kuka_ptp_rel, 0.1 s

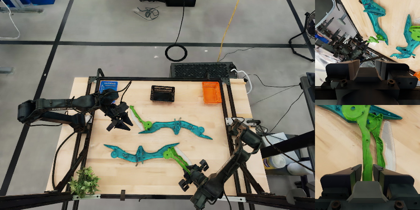R joints 52 122 85 -57 37 -76, -227 -145 53, 45 44 -78, 65 -75 -5, 17. L joints 19 60 33 -11 45 -10, -38 154 193, -51 -75 -42, 80 -24 -55, 32. Camera -299 12 1035, 42 0 -91, 1 -100 1

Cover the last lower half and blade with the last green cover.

R: PTP_REL {A1 -0.03, A2 0.11, A3 -0.24, A4 0.40, A5 0.00, A6 -0.04}
R: GRIP(0.0)
L: PTP_REL {A1 0.11, A2 -0.33, A3 -0.24, A4 -0.14, A5 0.08, A6 0.09}
L: GRIP(32.4)
